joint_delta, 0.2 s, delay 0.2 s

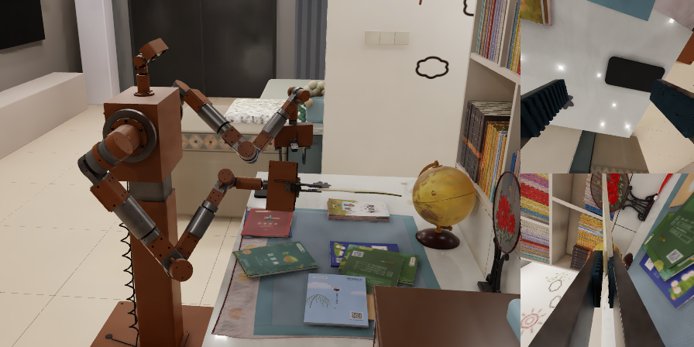R joints 127 -92 -125 -108 -27 65 105, 580 -103 238, 100 5 -6, -4 -33 -94, 5. L joints -143 -114 65 -98 51 134 113, 472 409 152, 0 1 -100, -97 -25 -1, 88. Torso joints 65. Base. Head 0 52. Camera 583 -1724 877, -11 93 -34, 99 11 0

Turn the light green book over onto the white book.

R598564384487530603165495 L500500500500500500500499 B500500500
